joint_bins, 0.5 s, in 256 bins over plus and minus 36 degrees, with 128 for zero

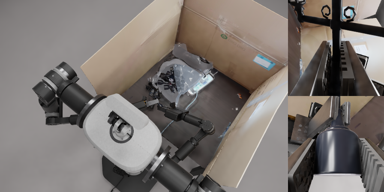R joints 104 -107 -82 -95 53 112 -26, 297 -2 181, -14 92 -37, 62 -21 -76, 33. L joints 96 76 136 110 99 -13 -5, 308 45 182, 81 -56 16, -21 -2 98, 7. Camera -102 -191 1559, 27 21 -94, 62 -78 0

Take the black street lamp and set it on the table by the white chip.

128 128 128 128 128 128 128 0 128 128 128 128 128 128 128 151
